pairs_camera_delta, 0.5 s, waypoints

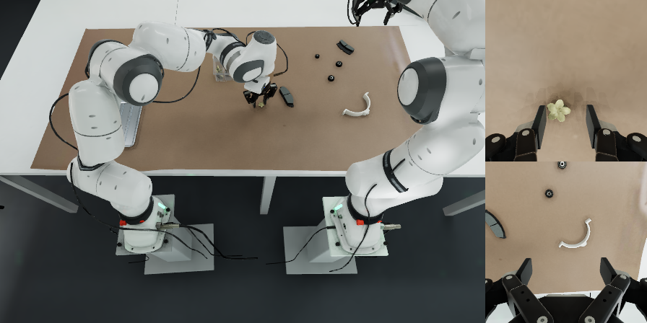R 430 -459 934, 8 49 87, 100 0 -9, 87. L 72 -250 1189, 1 42 91, -95 29 -13, 45. Camera 987, -2 -43 -90

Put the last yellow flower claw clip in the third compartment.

R: grip=+1 | L: position x=+7 y=+2 z=+10 rotation rx=-0.6 ry=+0.3 rz=+0.0 grip=+1
